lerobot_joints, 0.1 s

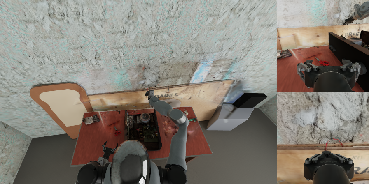R joints -156 -76 82 51 123 0 17, 866 -103 190, 87 16 -47, 19 -98 1, 1. L joints 137 -79 -36 -134 -10 -5 3, 289 214 124, 94 -15 -31, -16 -99 1, 102. Camera -71 -22 1244, 66 2 -75, 5 -100 1
{"right_j1.pos": -156.2, "right_j2.pos": -76.4, "right_j3.pos": 82.4, "right_j4.pos": 51.3, "right_j5.pos": 123.2, "right_j6.pos": 0.4, "right_j7.pos": 16.7, "right_grip.pos": 1, "left_j1.pos": 136.6, "left_j2.pos": -79.0, "left_j3.pos": -36.1, "left_j4.pos": -134.0, "left_j5.pos": -10.2, "left_j6.pos": -5.1, "left_j7.pos": 3.1, "left_grip.pos": 100}

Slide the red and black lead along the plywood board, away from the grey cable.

{"right_j1.pos": -155.7, "right_j2.pos": -76.2, "right_j3.pos": 82.5, "right_j4.pos": 51.7, "right_j5.pos": 123.3, "right_j6.pos": 0.3, "right_j7.pos": 16.9, "right_grip.pos": 0, "left_j1.pos": 136.6, "left_j2.pos": -79.0, "left_j3.pos": -36.1, "left_j4.pos": -134.0, "left_j5.pos": -10.2, "left_j6.pos": -5.1, "left_j7.pos": 3.1, "left_grip.pos": 100}
